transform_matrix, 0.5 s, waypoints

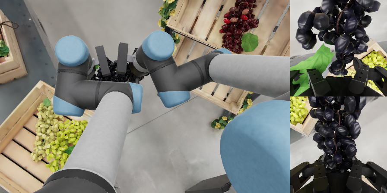R 554 -110 829, 36 14 -92, 82 -53 23, 42. L 620 32 828, 28 -5 -96, -93 22 -29, 61. Camera 168 49 1566, 35 -19 -92, -49 -87 0
right matrix: 0.454 0.817 0.355 0.554 0.837 -0.528 0.144 -0.110 0.305 0.232 -0.924 0.829; gripper: 0.042
left matrix: -0.221 -0.933 0.285 0.620 -0.975 0.216 -0.050 0.032 -0.015 -0.289 -0.957 0.828; gripper: 0.061

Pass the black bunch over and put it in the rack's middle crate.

right matrix: 0.527 0.750 0.399 0.538 0.783 -0.611 0.115 -0.126 0.330 0.252 -0.910 0.846; gripper: 0.002
left matrix: -0.221 -0.933 0.285 0.606 -0.975 0.216 -0.050 0.058 -0.015 -0.289 -0.957 0.875; gripper: 0.076
